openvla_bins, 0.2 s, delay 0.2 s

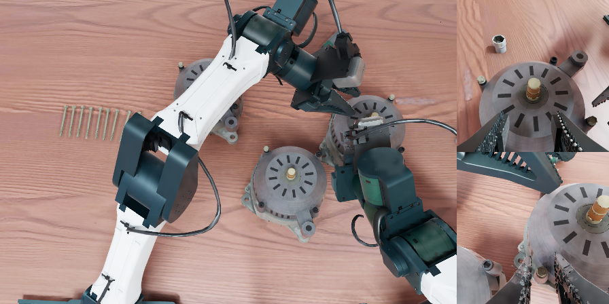R 208 -4 800, -8 -54 83, 99 -17 -1, 18. L 205 -85 805, 83 44 33, -33 88 -34, 29. Camera 921, -7 -35 -93

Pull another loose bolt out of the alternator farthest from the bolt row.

128 128 128 128 128 128 48 128 128 128 128 129 128 82
